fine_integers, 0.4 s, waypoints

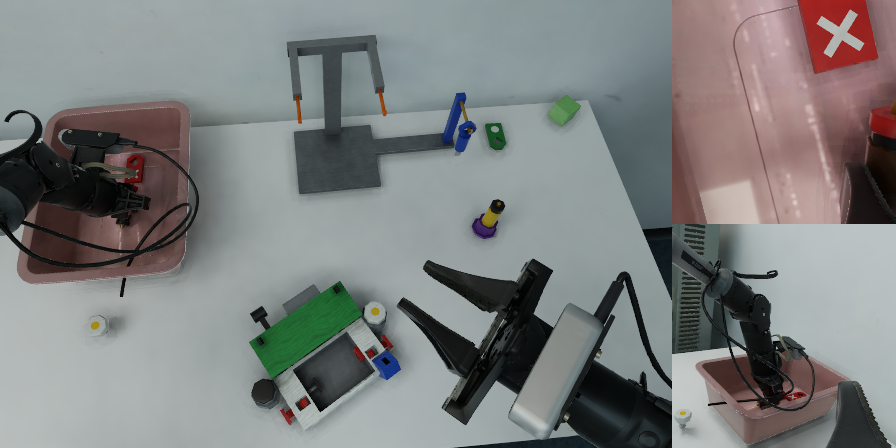R 216 -92 314, 66 75 6, 73 -66 20, 33. L 510 294 28, 34 -13 -93, -28 -96 3, 21. Camera 95 1 703, 45 -5 -89, -12 -99 0
21617,-9172,31404,-16272,-9430,-18967,3288,50964,29383,2801,29841,-4134,5449,2063

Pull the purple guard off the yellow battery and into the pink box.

21711,-9171,31807,-16222,-9384,-19044,3174,53038,29375,3539,29815,-4185,6699,3360
